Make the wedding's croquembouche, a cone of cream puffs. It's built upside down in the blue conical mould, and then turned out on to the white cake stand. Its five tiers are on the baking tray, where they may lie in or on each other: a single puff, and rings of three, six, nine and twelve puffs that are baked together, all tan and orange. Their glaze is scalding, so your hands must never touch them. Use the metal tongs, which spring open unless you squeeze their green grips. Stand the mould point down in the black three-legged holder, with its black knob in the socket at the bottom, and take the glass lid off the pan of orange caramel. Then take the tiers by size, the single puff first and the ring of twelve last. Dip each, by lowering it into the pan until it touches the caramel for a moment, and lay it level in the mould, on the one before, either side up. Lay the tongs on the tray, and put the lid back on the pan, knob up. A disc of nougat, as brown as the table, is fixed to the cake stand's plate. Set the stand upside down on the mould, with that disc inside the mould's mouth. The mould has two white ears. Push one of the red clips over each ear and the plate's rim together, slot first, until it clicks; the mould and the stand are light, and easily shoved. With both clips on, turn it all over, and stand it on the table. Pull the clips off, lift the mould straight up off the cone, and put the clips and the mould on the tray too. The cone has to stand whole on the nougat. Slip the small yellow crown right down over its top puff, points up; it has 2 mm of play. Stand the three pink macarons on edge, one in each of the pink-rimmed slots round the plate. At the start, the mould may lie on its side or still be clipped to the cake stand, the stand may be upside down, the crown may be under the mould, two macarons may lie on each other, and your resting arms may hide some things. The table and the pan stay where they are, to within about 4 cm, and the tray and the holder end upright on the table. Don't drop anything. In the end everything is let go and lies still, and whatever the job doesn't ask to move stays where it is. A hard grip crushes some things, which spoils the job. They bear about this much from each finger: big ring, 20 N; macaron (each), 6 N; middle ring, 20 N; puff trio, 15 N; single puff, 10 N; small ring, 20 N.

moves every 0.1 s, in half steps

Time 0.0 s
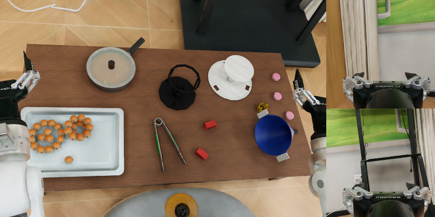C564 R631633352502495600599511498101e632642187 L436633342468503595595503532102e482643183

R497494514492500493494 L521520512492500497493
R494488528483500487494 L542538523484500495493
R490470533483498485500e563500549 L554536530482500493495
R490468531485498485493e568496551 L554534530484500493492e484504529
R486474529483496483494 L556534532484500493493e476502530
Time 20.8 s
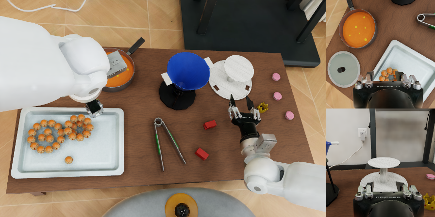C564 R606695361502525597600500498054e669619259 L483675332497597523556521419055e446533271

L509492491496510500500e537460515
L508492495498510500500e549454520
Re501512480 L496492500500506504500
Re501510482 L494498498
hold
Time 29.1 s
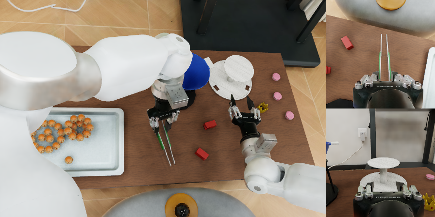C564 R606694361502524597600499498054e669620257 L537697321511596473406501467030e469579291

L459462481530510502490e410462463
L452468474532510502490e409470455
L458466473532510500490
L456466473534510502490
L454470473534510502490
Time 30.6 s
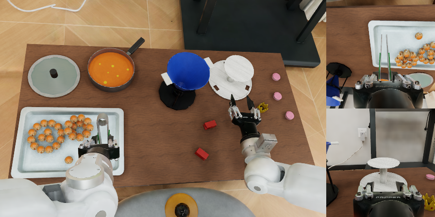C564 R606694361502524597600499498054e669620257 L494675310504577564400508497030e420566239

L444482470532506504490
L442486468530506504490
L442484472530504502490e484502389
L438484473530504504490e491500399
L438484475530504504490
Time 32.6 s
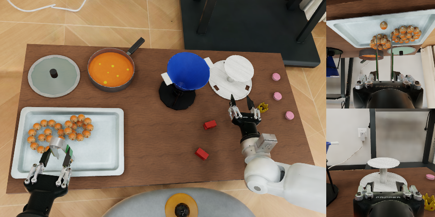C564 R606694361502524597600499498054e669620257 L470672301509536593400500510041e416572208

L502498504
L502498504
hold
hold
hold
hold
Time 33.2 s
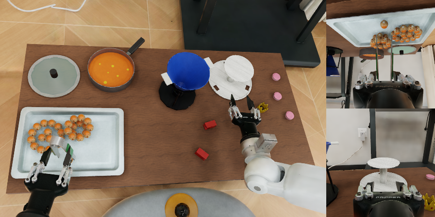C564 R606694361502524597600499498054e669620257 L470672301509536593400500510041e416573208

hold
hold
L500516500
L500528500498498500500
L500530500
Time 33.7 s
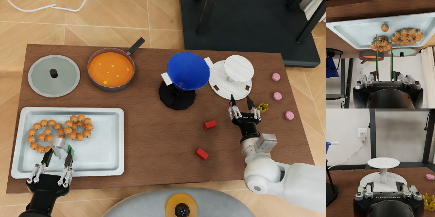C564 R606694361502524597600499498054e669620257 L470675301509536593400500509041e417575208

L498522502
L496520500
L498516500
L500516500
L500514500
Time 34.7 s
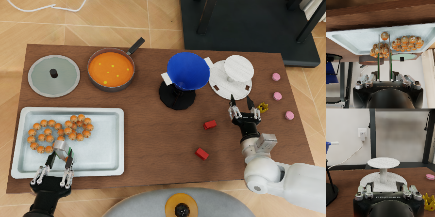C564 R606694361502524597600499498054e669620257 L470682301509537593400500509034e417581208

L498500500500500500493
L498500500500500500494
L498500500500500500494
L498500500500500500494
L500500500500500500504
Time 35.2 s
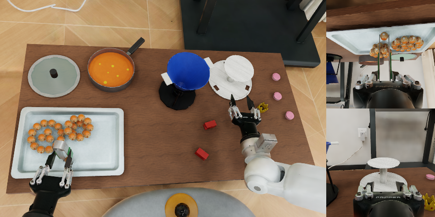C564 R606694361502524597600499498054e669620257 L470682301509537593400500509034e417580208

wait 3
L500466500
L500432500
L509424521
L517434537
L524452560
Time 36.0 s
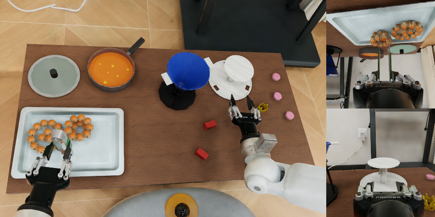C564 R606694361502524597600499498054e669620257 L471669306508538592400500509034e416572207

L525472570
L527480576
L516484549
L512484549
L518490559
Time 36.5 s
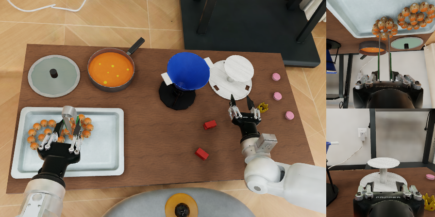C564 R606694361502524597600499498054e669620257 L475666320508538592400500509034e417577209

L525480576e507548509
L514484549e506532500
L511488547
L516498557
L523486576
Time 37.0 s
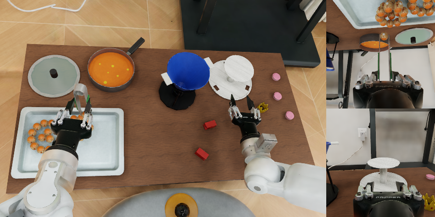C564 R606694361502524597600499498054e669620257 L480665334509538592400500509034e419586212

L512488549
L512490549
L518498561
L523490576
L511492547
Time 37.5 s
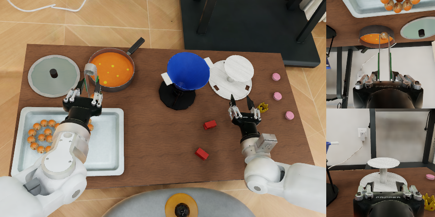C564 R606694361502524597600499498054e669620257 L484664348509537592400500509034e422596219

L511494547
L518502561
L523498576e529552536
L510496549e521534520
L509498547
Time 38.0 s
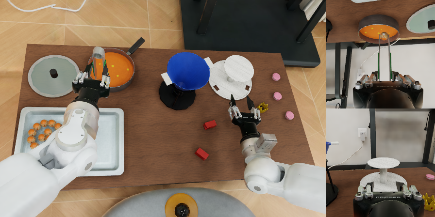C564 R606694361502524597600499498054e669620257 L488665361509537593400500509034e427605226

L516508557
L521502574
L510498549
L511502547
L516510559
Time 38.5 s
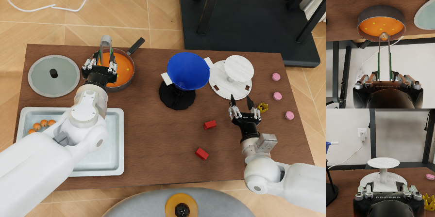C564 R606694361502524597600499498054e669620257 L493667374509537592400500509034e433611234

L519508566
L509520543
L503532520
L501536510
L503530508
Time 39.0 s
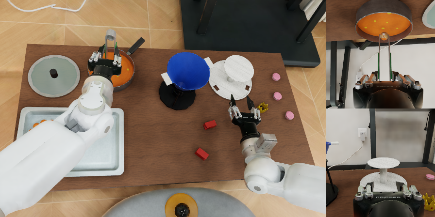C564 R606694361502524597600499498054e669620257 L494673382509536593400500509034e439616241

L504524502
L502520500
L502518498
L502516498
L502518498
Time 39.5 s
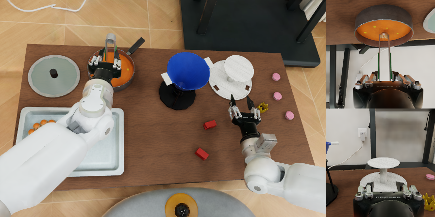C564 R606694361502524597600499498054e669620257 L494677382508537593400500509034e441617241

L504518500
L504512500
L504504498
L502502498
L502502498
L502502498
L502502498
L502502498
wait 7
L502460500
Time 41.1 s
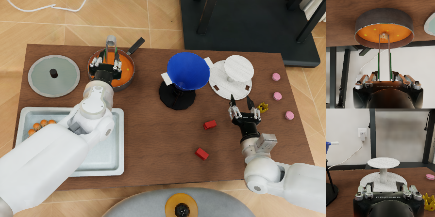C564 R606694361502524597600499498054e669620257 L495679382509537592400500509034e441618242

L504420498
L526392502
L546392499
L571404489
L575406487
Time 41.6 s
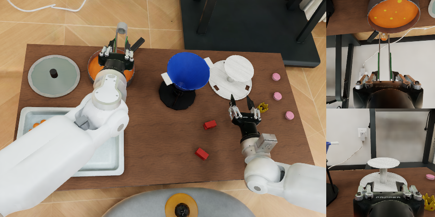C564 R606694361502524597600499498054e669620257 L504659379508538592400499509034e439614242

L583408486
L583410486
L583422484
L585428484
L581450484
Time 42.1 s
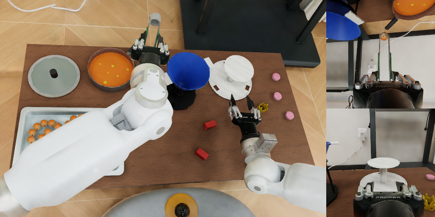C564 R606694361502524597600499498054e669620257 L524642374508537592400500509034e446618249

L577464486e548530526
L561478486e543528519
L561490486
L563498487
L565506483
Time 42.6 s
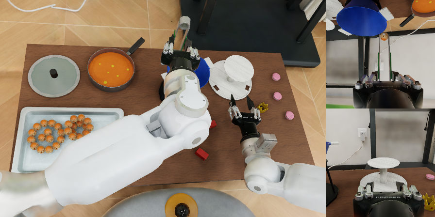C564 R606694361502524597600499498054e669620257 L541638370509537593400500510034e457624255

L537506491
L529504494
L529504494
L533504492
L524504496
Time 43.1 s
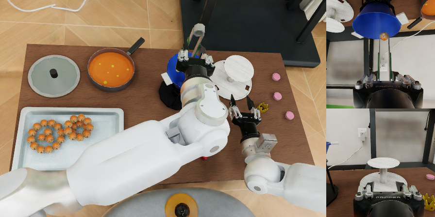C564 R606694361502524597600499498054e669620257 L550640367509537593400500510034e464627257

L518502497
L514502497
L512500499
L512500499
L512500499
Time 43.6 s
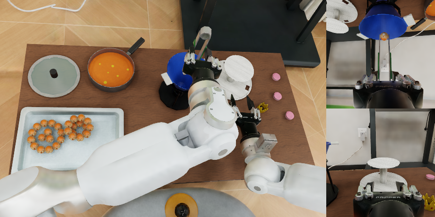C564 R606694361502524597600499498054e669620257 L554641366509537593400500510034e467628258

L510500499
L506498500
hold
hold
L498498502
L498498502
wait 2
L498528502
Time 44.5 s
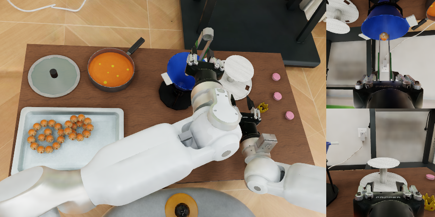C564 R606694361502524597600499498054e669620257 L555641366509536593400500509034e468629258

L498558502
L498556498
L496554498
L498552502
L496554498
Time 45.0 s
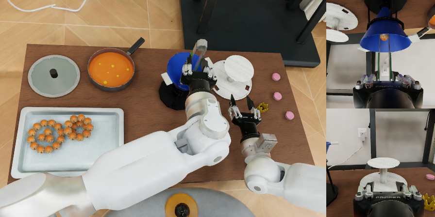C564 R606694361502524597600499498054e669620257 L555654367509536593400500509034e468631255

L496544500
L498536502
L498536500
L502530498
L502520498
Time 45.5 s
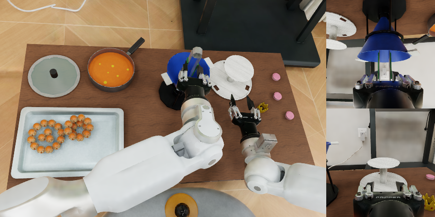C564 R606694361502524597600499498054e669620257 L555662367508536593400500509034e469632254

L502516498
L502514500
L502516498
L500516498
L502516498
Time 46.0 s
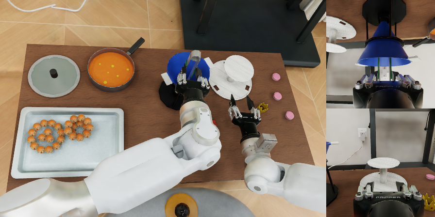C564 R606694361502524597600499498054e669620257 L555665367508536593400500509034e469633253

L502512500
L502506500
hold
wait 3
L500500498500500500509
hold
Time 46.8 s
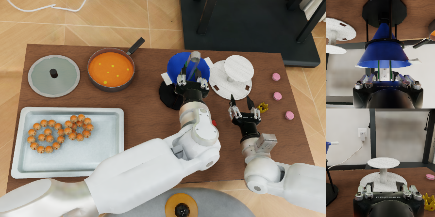C564 R606694361502524597600499498054e669620257 L555667367509537593400500509034e469633253

hold
hold
hold
hold
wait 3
L500498500500500500514
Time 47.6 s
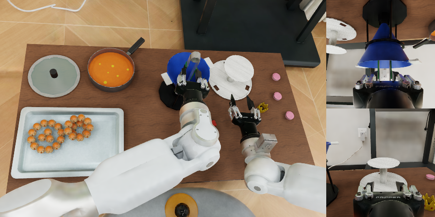C564 R606694361502524597600499498054e669620257 L555666366509537593400500509037e469633253

L500496502
L500496502500500500495
L498498502498500500488
L498498502500500500490
L498496504500500500495
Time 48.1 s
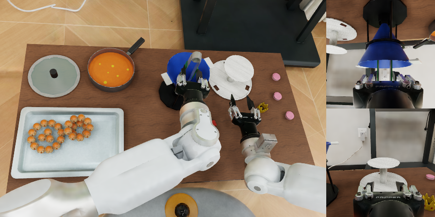C564 R606694361502524597600499498054e669620257 L555666366509537592400500510037e469633253

L498498502
L498496504
L500496504
hold
hold
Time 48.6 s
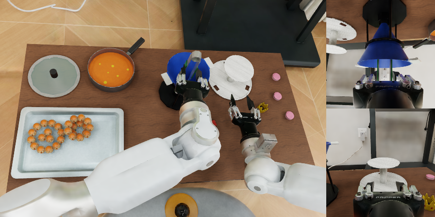C564 R606694361502524597600499498054e669620257 L555666367509537592400500509037e469632253

hold
L500474500
L500450500
L502414502
L502398502
L498392500
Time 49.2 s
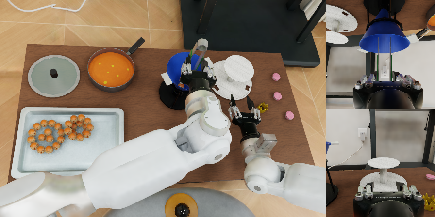C564 R606694361502524597600499498054e669620257 L555650366509538592400500510037e468630256

L492396497
L465432485502496500507
L444462476504492500507
L440490470500492500500
L444494468500494498500
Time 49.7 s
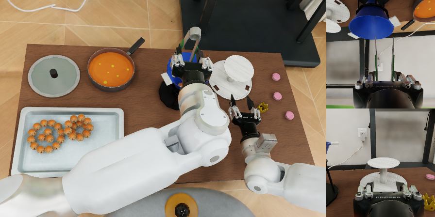C564 R606694361502524597600499498054e669620257 L544638362504537593400499505045e461628254

L438492467500492498500e465506453
L432496467500490500500e468508448
L460500477
L460500477498496500500
L444496472500494500500
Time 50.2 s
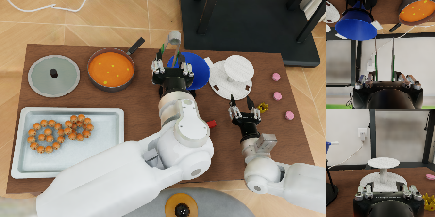C564 R606694361502524597600499498054e669620257 L530636356499537593400500499045e453628244

L430494469500490500500
L460498477e485504463
L462498477500496500500e485504459
L446502470500494498500
L430500467500490500500
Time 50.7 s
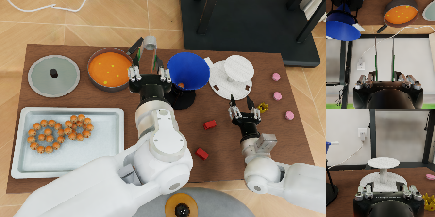C564 R606694361502524597600499498054e669620257 L516635349493537593400500493045e446625234

L461500479
L463506479498494500500
L446512472498492500500
L434514469500492500500e468482442
L438520467500492500500e470482438
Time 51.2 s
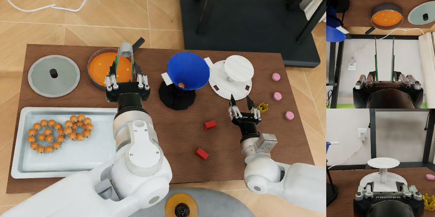C564 R606694361502524597600499498054e669620257 L503637343487536592401500487045e438621225

L436528465498490500500
L440528468498492500500
L442532472500492500500
L442538472500492500500
L442546470498492502500
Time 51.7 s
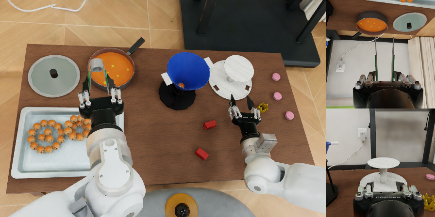C564 R606694361502524597600499498054e669620257 L488644336481536591402500479045e431613214

L463530479498494502500e492488471
L465532481498494500500e494490471
L454538477500494500500
L440548472498492502500
L463532479498494502500
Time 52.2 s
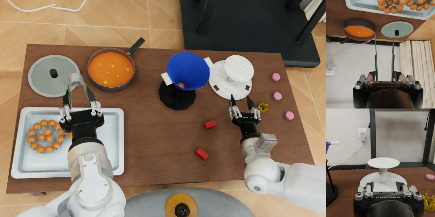C564 R606694361502524597600499498054e669620257 L477652331476536590404500474045e428607207

L463530481498494502500
L452538476500492500500
L440548470498492500500
L463534479
L463530481498494502500
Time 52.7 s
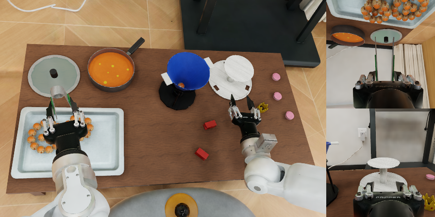C564 R606694361502524597600499498054e669620257 L467660327471537588405500469045e425603204

L454536477500492500500
L446544472498492502500
L461532479498494502500
L469526484
L471524484500496500500
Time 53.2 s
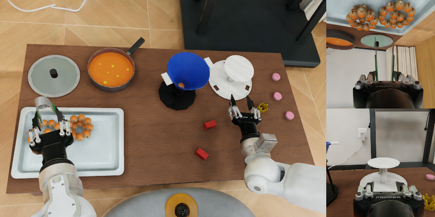C564 R606694361502524597600499498054e669620257 L457667322467536587407500464045e424600201

L469524484e501500488
L477520486498496502500
L481516489
L487514491
L487512491500498500500
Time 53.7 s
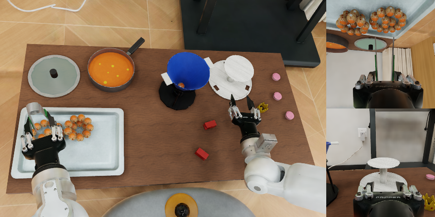C564 R606694361502524597600499498054e669620257 L453670320464537586408500462045e424599200

L487512491
L487512491500498500500
L487512491
L490508493
L494504496
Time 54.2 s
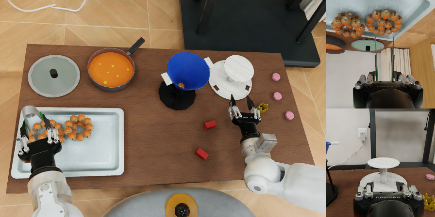C564 R606694361502524597600499498054e669620257 L450672319463536586408500461045e424599199

L498502498
L498504498
L500504498
L500502498
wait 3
L500506500498498500500
L500512502496498498500
L500514504
L499510508498502500500
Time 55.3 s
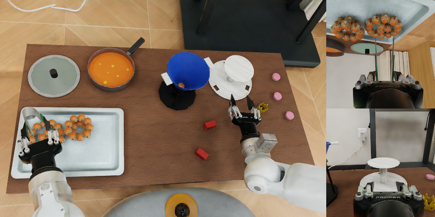C564 R606694361502524597600499498054e669620257 L450675319463539584408500460045e425600199

L500510506
L500510504
L502512504498502500500
L502514504
L500508504
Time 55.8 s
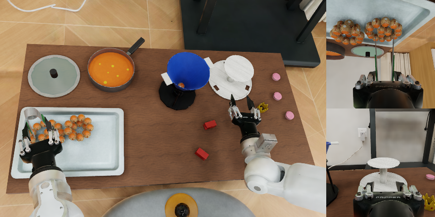C564 R606694361502524597600499498054e669620257 L450678319464540584408499461045e425601199

L500510502
L502510502
L502508502
L502510502
L500512504
